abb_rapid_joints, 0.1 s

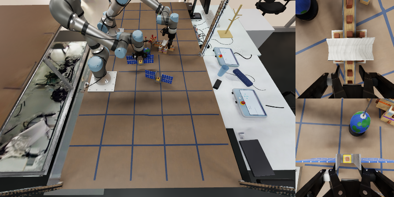R joints 85 -101 135 -122 -76 -99, 358 -209 131, -2 26 -96, 100 5 0, 63. L joints -105 -132 -75 -62 90 -173, 674 44 70, 0 0 -100, 39 92 0, 57. Camera 434 -1131 991, -1 49 -87, 100 -1 -1
T_ROB_R: MoveAbsJ [84.6,-101.2,134.6,-121.8,-75.9,-99.2], vmax, fine, tool0;
T_ROB_R: g_MoveTo 62.8;
T_ROB_L: MoveAbsJ [-105.5,-132.0,-74.9,-62.2,90.3,-172.8], vmax, fine, tool0;
T_ROB_L: g_MoveTo 57.3;

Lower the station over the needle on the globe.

T_ROB_R: g_MoveTo 22.7;
T_ROB_L: MoveAbsJ [-105.5,-132.2,-75.5,-61.5,90.3,-172.8], vmax, fine, tool0;
T_ROB_L: g_MoveTo 57.8;
